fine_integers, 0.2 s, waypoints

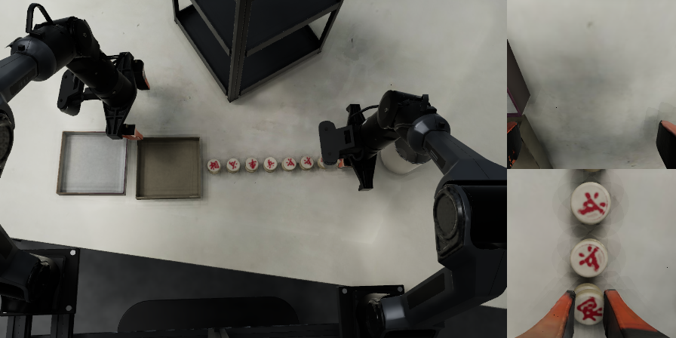R 291 -226 24, -4 13 -99, 98 18 -2, 24. L 331 185 29, 2 -32 -95, 100 5 0, 100. Camera -2 0 858, 28 -6 -96, 11 -99 9
29102,-22632,2375,-19358,-23239,-1071,2356,33120,18458,2929,19894,20970,-3234,9979

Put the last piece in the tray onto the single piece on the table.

29104,-22631,2373,-19364,-23225,-1079,1236,33128,18443,2940,19909,20957,-3221,9980
